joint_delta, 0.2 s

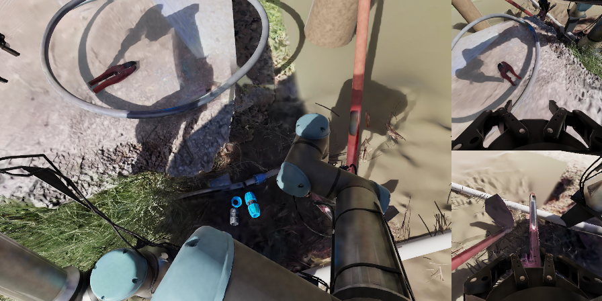R joints 73 -89 135 -128 -107 -62, 341 -269 234, -22 -23 -95, -72 69 0, 50. L joints 131 -62 49 -72 -110 -48, 471 681 561, 14 -32 -94, -99 -2 -14, 88. Camera 100 -105 1033, 39 18 -90, 20 -97 -11

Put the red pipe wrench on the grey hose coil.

R537415386659524453460
